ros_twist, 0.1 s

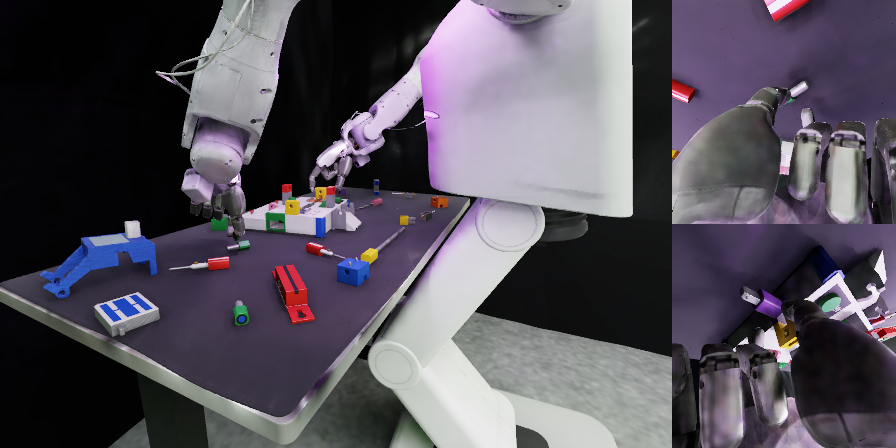R 493 -110 66, -3 27 -96, -98 -19 -3, 34, tips -40 -73 200, -37 -114 198, -18 -75 99, 1 -78 90, 19 -87 80. L 485 284 37, 0 0 -100, 91 -41 0, 24, tips -42 80 196, -42 113 197, -17 75 101, 3 76 93, 21 82 84. Camera -30 775 243, 47 -85 -26, -88 -48 0

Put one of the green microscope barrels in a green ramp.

right_twist: {linear: {x: 0.000, y: 0.000, z: 0.000}, angular: {x: 0.00, y: 0.00, z: 0.00}}
right_gripper: {position: 0.037}
right_thumb: {thumb_x: 0.000, thumb_y: 0.000, thumb_z: 0.000}
right_index: {index_x: 0.000, index_y: 0.000, index_z: 0.000}
right_middle: {middle_x: 0.000, middle_y: 0.000, middle_z: 0.000}
right_ring: {ring_x: 0.000, ring_y: 0.000, ring_z: 0.000}
right_little: {little_x: 0.000, little_y: 0.000, little_z: 0.000}
left_twist: {linear: {x: 0.003, y: 0.000, z: -0.025}, angular: {x: 0.00, y: 0.00, z: 0.00}}
left_gripper: {position: 0.023}
left_thumb: {thumb_x: 0.000, thumb_y: 0.000, thumb_z: 0.000}
left_index: {index_x: 0.000, index_y: 0.000, index_z: 0.000}
left_middle: {middle_x: 0.000, middle_y: 0.000, middle_z: 0.000}
left_ring: {ring_x: 0.000, ring_y: 0.000, ring_z: 0.000}
left_little: {little_x: 0.000, little_y: 0.000, little_z: 0.000}
